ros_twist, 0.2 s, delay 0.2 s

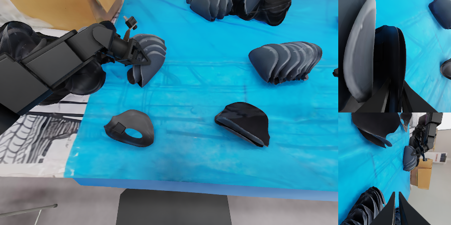R 490 -397 181, 17 88 -45, 13 43 89, 6. L 644 107 78, 17 -73 -67, -56 -63 54, 14. Base. Camera 217 25 451, 50 0 -86, 0 -100 0

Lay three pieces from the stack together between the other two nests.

right_twist: {linear: {x: 0.000, y: 0.000, z: 0.000}, angular: {x: 0.00, y: 0.00, z: 0.00}}
right_gripper: {position: 0.006}
left_twist: {linear: {x: -0.009, y: -0.014, z: -0.007}, angular: {x: 0.03, y: 0.03, z: 0.09}}
left_gripper: {position: 0.000}
cmd_vel: {linear: {x: 0.000, y: 0.000}, angular: {z: 0.00}}
